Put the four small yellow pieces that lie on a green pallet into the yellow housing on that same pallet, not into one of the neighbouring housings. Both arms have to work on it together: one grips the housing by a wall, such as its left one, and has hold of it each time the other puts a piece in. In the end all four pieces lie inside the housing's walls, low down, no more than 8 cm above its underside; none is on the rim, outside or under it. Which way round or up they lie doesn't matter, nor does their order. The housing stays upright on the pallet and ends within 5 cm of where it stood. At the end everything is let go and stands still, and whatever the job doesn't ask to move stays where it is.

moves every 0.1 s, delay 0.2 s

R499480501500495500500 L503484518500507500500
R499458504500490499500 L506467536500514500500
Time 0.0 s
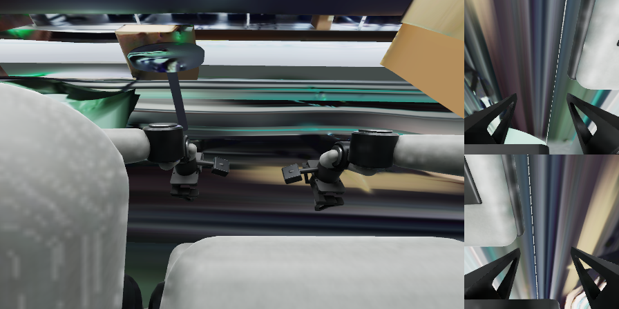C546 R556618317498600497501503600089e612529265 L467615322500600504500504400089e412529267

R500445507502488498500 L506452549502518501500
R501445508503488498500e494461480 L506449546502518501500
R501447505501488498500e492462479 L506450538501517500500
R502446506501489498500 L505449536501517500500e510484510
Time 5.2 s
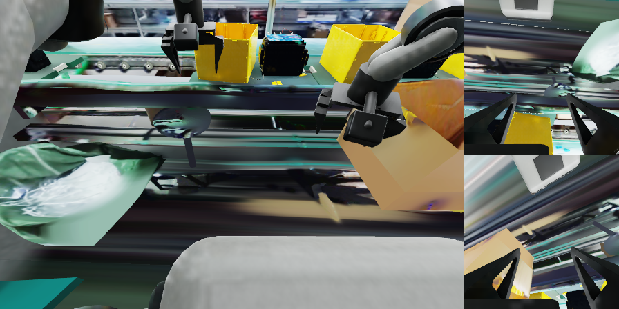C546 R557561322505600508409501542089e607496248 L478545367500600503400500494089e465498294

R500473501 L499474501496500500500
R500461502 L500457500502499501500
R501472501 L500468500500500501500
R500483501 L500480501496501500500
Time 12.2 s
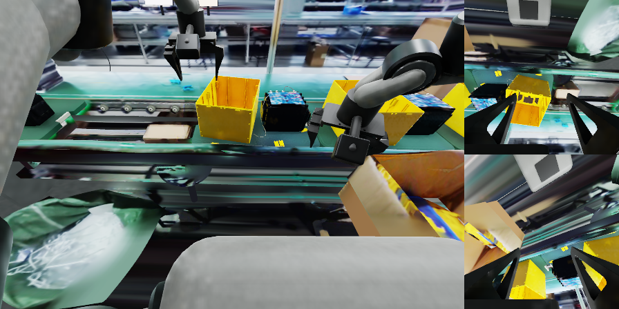C545 R555571325505599509410500544089e605498251 L476549371500600500400500497089e461500299

B519502500
B519502500
B519502500
B519502500
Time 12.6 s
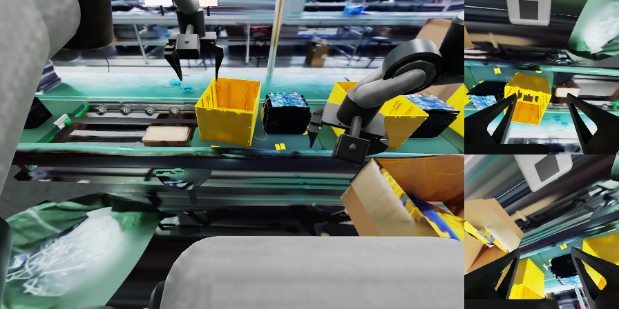C546 R555577324505599509410500544089e605504251 L476555369500600500400500496089e462506297

B519502500
B519502500
B519502500
B520502500
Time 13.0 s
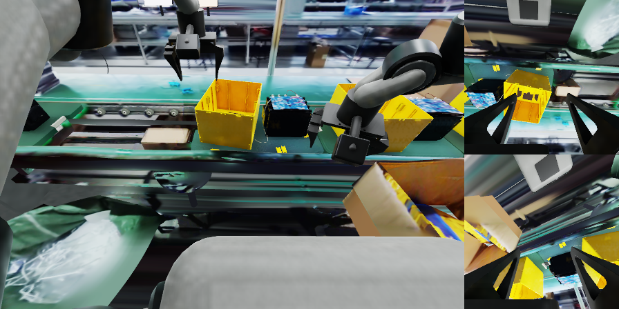C546 R555571323505599509410500544089e605498249 L476549368500600500400500496089e462500297

B520502500
B520502500
B519502500
B519502500
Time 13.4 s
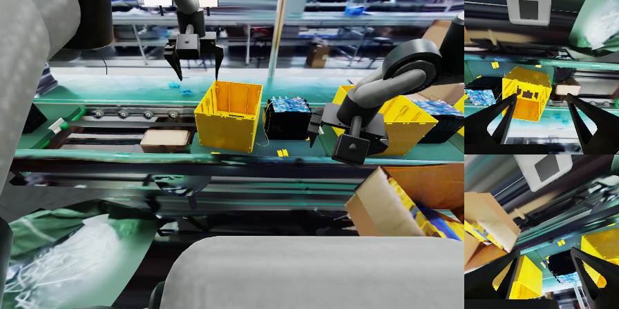C546 R558575323505599509410500544089e608502250 L479553369500600500400500497089e465504297

B519502500
B519502500
B519502500
B520502500
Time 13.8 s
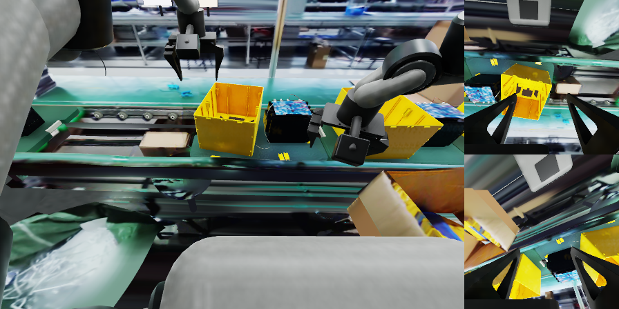C546 R559574328505599509410500544089e609501254 L480552373500600500400500496089e465503302

B520502500
B520502500
B519502500
B519502500
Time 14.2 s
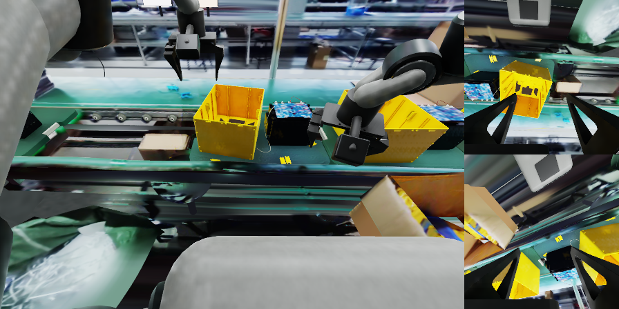C546 R558576319505599509410500544089e608503246 L479554365500600500400500497089e464505294

B519502500
B519502500
B520502500
B520502500
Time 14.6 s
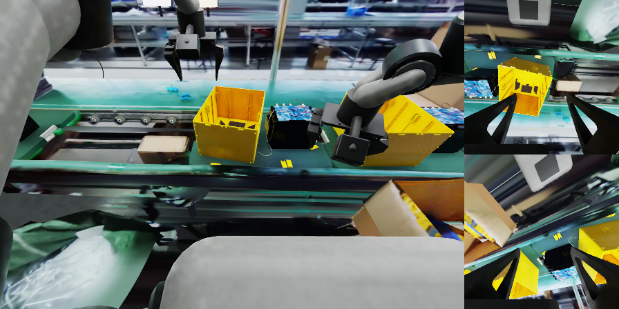C546 R559575322505599509410500543089e610501250 L480553367500600500400500496089e467503296

B520502500
B519502500
B519502500
B519502500
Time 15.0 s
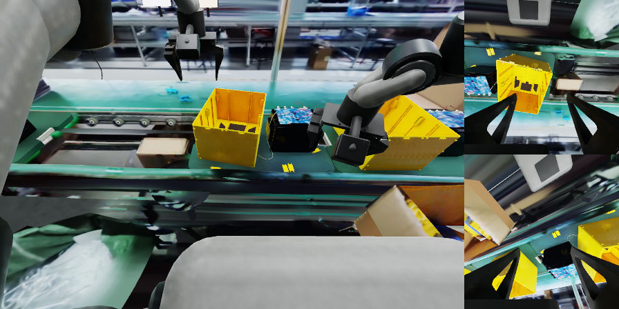C546 R557571323505599509410500543089e608498250 L478549368500600500400500496089e464500296

B519502500
B519502500
B519502500
B519502500
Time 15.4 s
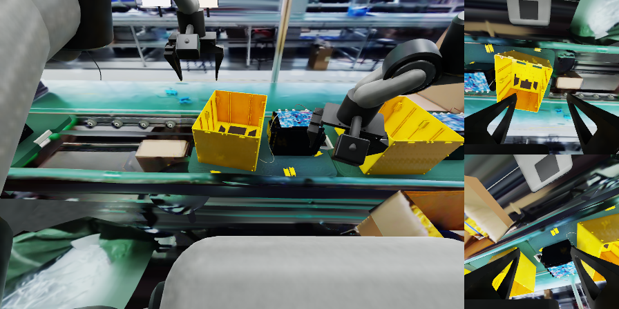C546 R558571323505599509410500543089e608498251 L478549368500600500400500496089e465500297

B520502500
B520502500
B520502500
B520502500
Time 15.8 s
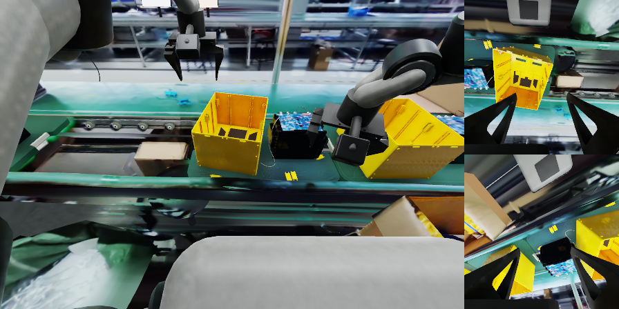C546 R560572324505599509410500543089e611498251 L481550370500600500400500496089e467500298

B519502500
B519502500
B519502500
B519502500
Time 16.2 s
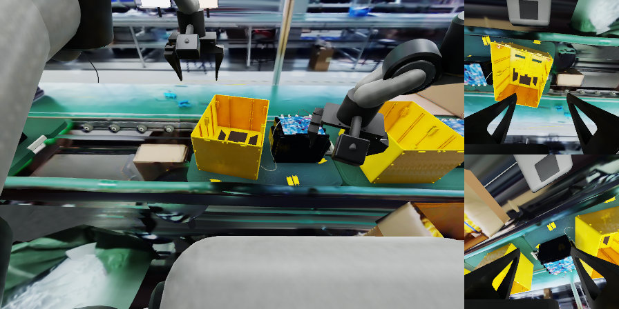C547 R557572322505599509410500543089e608498249 L477550367500600500400500496089e464500295

B519502500
B520502500
B520502500
B520502500
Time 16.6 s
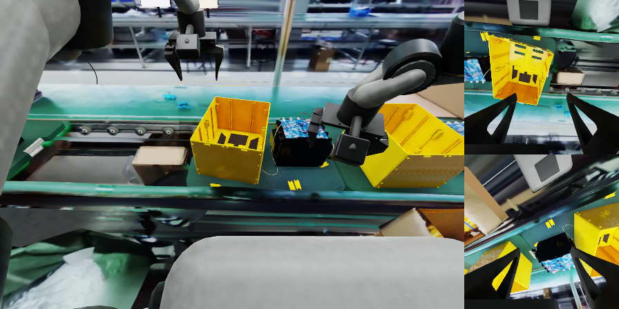C546 R556574322505599509410500543089e607500249 L477552367500600500400500495089e463502295

B520502500
B519502500
B519502500
B519502500
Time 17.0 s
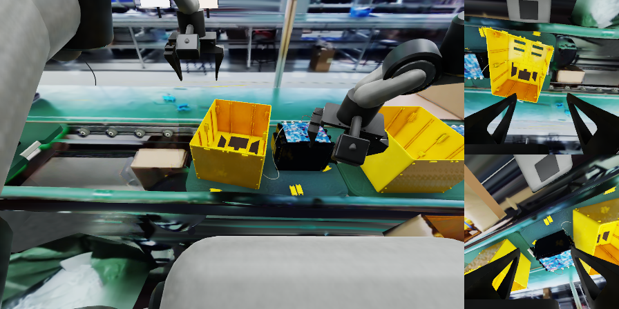C547 R558573321505599509410500544089e608500248 L478551367500600500400500496089e464502295

B519502500
B519502500
B519502500
B519502500
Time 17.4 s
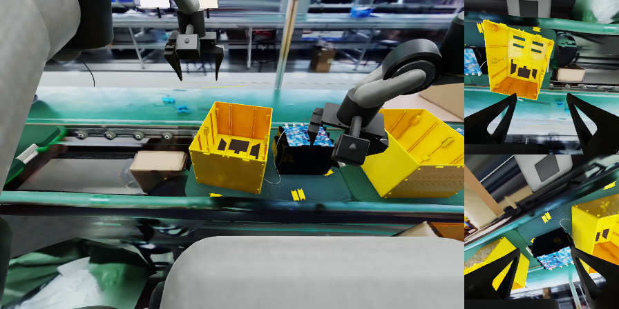C546 R563572324505599509410500544089e614498251 L484550369500600500400500496089e470500298

B520502500
B520502500
B520502500
B520502500
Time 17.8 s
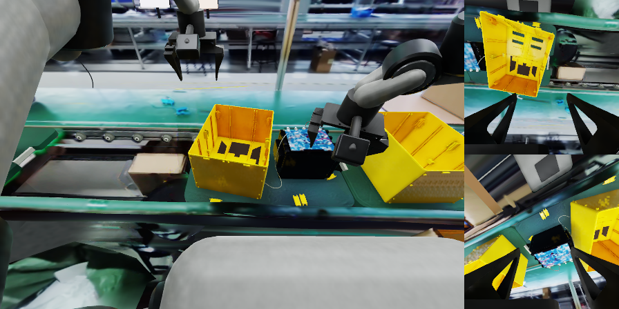C546 R556572324505599509410500543089e606499251 L476550369500600500400500496089e463501298

B514502500
B509502500
hold
hold
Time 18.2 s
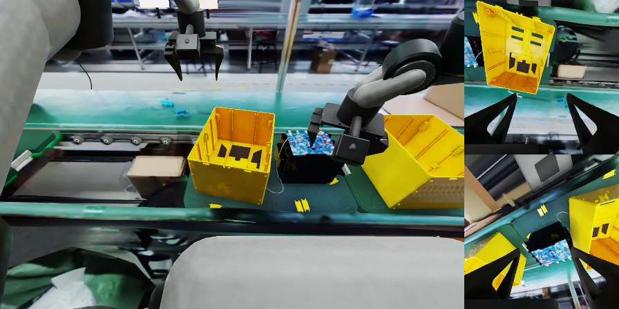C546 R558574325505599509410500544089e608501251 L479552370500600500400500496089e465503298

hold
hold
R501516500500497500460 L501510503502501500460
R502531500500495500460 L501519507503503500460
R499526497499496502460 L502514505502503500466
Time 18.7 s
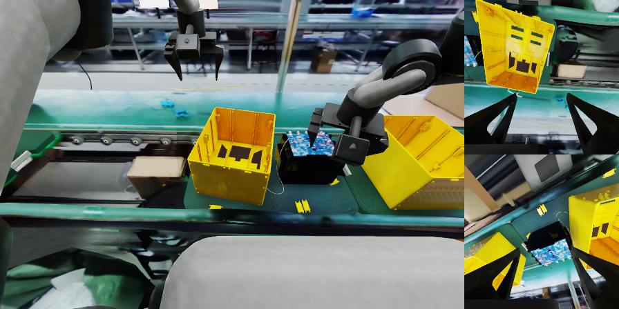C546 R557569323506599510410501544082e606495249 L477547368500600501400500496082e463497297

R498525497499494502474 L506514505503504498486e485500499
R499530500500492501490 L503521506504504498500e470503497
R500539497499491501500 L498528507504504499500
R500527497498494501500 L494520504
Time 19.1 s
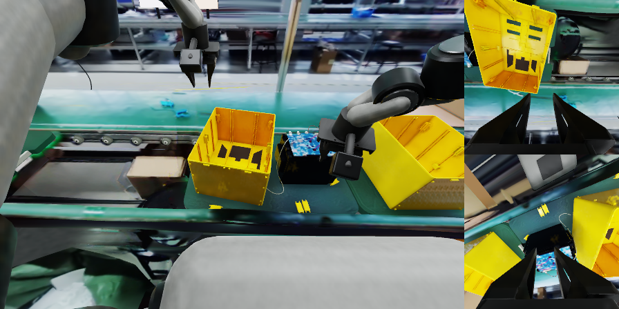C546 R558579323505599511407501537030e607497252 L479553371499600506400499502040e463497297

R500524499499493501500 L498520504503502499500
R500531500500490501500 L502522506505504498500
R501539497499489501500 L501528506505505498500
R499528495498493501500 L497523503502502499500
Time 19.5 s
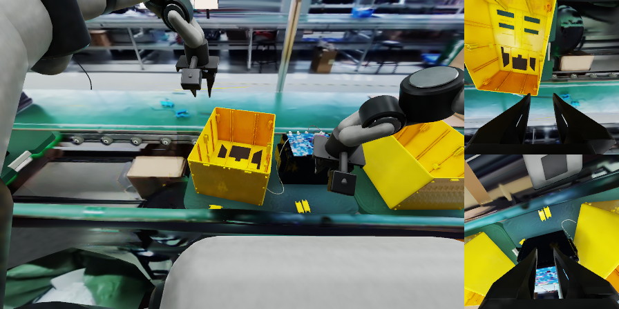C546 R559591323504599511404501527029e608501257 L478562374499599511400499507040e454500297

R499525498499493501500 L499521502502503498500
R500531499500491501500 L502520504505505498500
R501537498499490501500 L502525503505505498500
R499527494498493502500 L499522500502502499500
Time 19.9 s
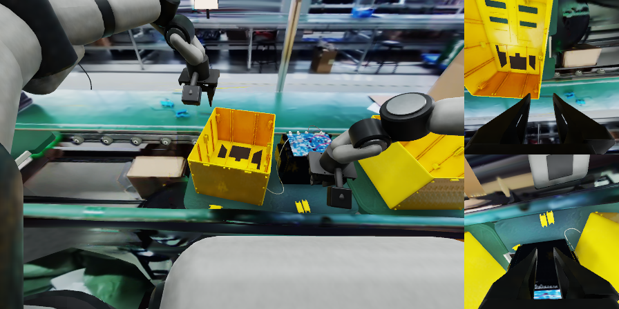C546 R559603323503599511401501516029e608505263 L478570376501598517401499512040e447505297

R499521497499495502500 L499516500502502498500
R500522498499495501500 L501512502504503498500
R500522498499495501500 L501513501503503498500
R498519496499496501500 L499514499501502499500
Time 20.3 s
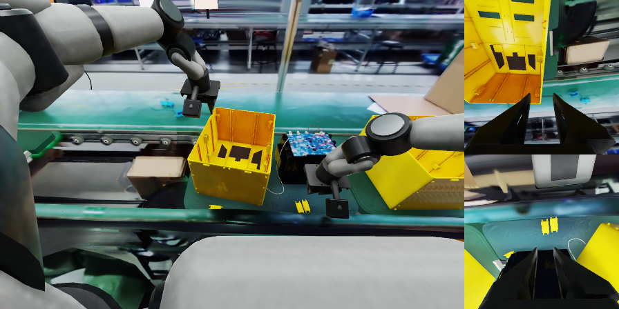C546 R560613322502599511400501507029e608510268 L478577377503597523401499517040e442510297

R499514497499497501500 L501509500501502499500
R499511498 L502506501502502498500
R500510499 L502506500
R499509499499499501500 L500507499
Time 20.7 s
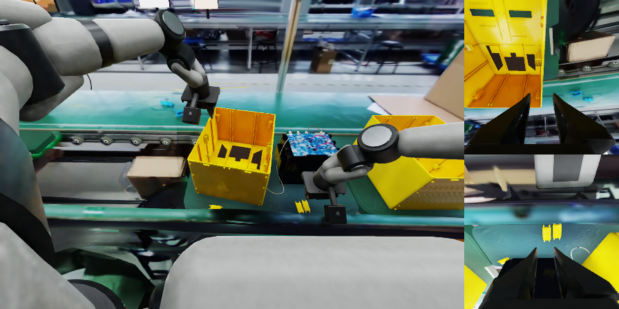C546 R560619322501599510400501502029e608513271 L478581377504597525402499520040e440512296

R499508499 L500506499501501499500
R499507499500498501500 L502505499
R500507499 L501505499
R500507499 L500506499500501499500
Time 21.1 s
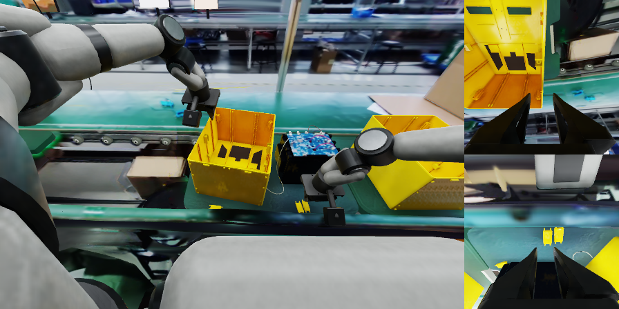C546 R560622322501600510400501500029e608515272 L478583377505596527402500521040e438514296

R499506499 L501506499
R499504499 L501504499
R499502500
hold
